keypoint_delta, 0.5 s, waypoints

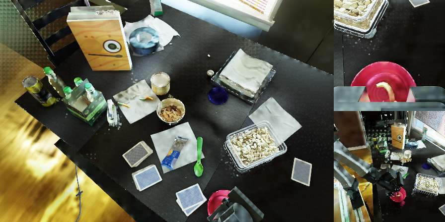R 171 758 41, 49 76 43, 67 -1 -75, 16. Camera 805, -1 87 49, 100 1 0

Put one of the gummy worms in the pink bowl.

R499508499504495501498496508
